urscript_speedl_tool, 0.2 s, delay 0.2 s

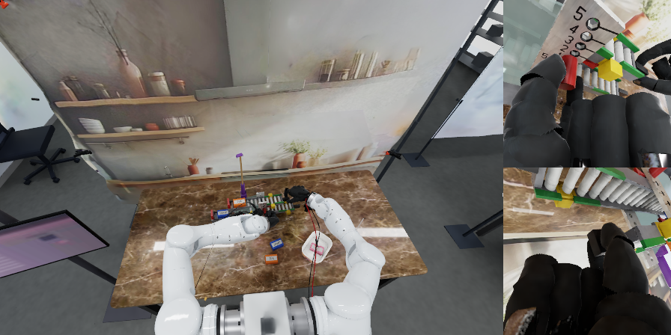R 172 1072 699, -86 49 -12, 14 0 -99, 10, tips 16 -133 202, 20 -152 185, -24 -127 100, -12 -129 91, 9 -120 82. L 49 1086 622, -31 47 83, 91 39 13, 16, tips -18 129 201, -10 148 189, -28 125 101, -16 122 93, 2 118 86. Camera 1237, -2 75 66, 100 2 0

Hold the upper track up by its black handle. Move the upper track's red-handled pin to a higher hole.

speedl(in_tool([0.011, 0.003, 0.006, 0.00, 0.00, 0.02]), a=5) # right
rq_move(255) # right
set_thumb([0.000, 0.000, 0.000]) # right
set_index([0.000, 0.000, 0.000]) # right
set_middle([0.000, 0.000, 0.000]) # right
set_ring([0.000, 0.000, 0.000]) # right
set_little([0.000, 0.000, 0.000]) # right
speedl(in_tool([-0.013, 0.003, -0.026, 0.01, 0.00, -0.01]), a=5) # left
rq_move(255) # left
set_thumb([0.000, 0.000, 0.000]) # left
set_index([0.000, 0.000, 0.000]) # left
set_middle([0.000, 0.000, 0.000]) # left
set_ring([0.000, 0.000, 0.000]) # left
set_little([0.000, 0.000, 0.000]) # left
